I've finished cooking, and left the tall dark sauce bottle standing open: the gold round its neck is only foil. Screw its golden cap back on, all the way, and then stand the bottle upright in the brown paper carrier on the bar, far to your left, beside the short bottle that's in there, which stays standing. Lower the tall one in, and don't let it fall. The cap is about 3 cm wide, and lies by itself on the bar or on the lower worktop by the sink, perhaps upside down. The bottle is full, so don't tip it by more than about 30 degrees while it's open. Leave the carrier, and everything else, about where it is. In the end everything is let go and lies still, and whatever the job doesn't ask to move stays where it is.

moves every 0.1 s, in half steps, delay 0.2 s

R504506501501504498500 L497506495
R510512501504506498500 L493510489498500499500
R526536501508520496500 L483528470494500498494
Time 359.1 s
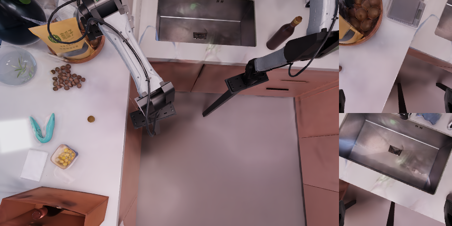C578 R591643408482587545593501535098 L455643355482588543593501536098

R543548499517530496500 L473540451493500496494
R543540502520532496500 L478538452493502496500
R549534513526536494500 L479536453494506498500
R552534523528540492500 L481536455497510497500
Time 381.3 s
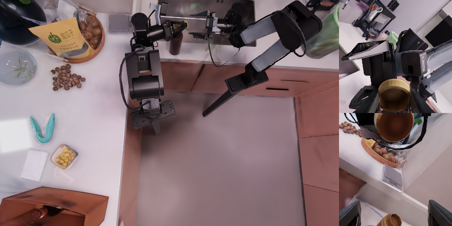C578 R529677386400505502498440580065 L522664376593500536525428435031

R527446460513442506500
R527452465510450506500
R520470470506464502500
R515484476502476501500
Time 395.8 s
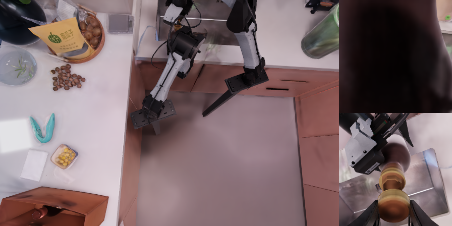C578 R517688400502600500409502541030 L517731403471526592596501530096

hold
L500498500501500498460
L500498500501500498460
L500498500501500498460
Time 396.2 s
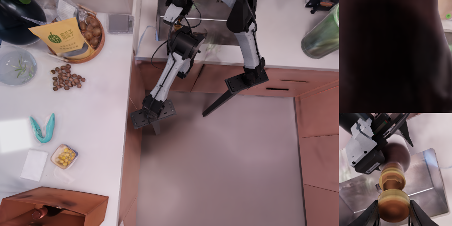C578 R517688400502600500409502541030 L517731403471526592596502529088

L503498500501502498460
L503498500501502498460
L503498500501502498460
hold
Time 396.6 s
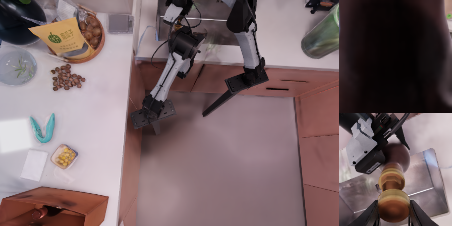C578 R517688400502600500409502541030 L517731403471526592595502530072

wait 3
R502510501
R504518501
R504516501
R500510503
R498504506
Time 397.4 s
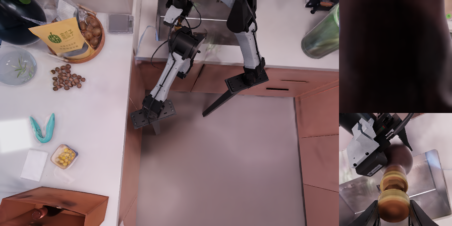C578 R517690399503600498409504541030 L517731403471526592596502529072

R499506504
R500508506
R499508507
R496502507
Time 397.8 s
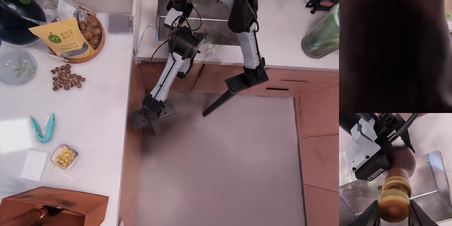C578 R518693399503600498409504541030 L517731403472526592596502529072

R500500506
R502498504
R502498504
R503496503
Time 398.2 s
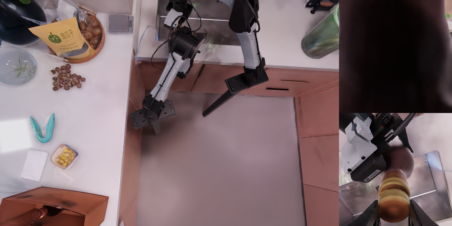C578 R517694400502600499409502541030 L517731403472526592596502529072

R502496501
R502496501
R502496501
R502496501
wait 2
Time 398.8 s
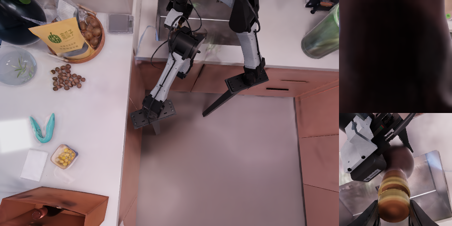C578 R518694400502600500409502541030 L517731403472526592596502529072

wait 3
R500506500
R500512500
R500518500
R500522500
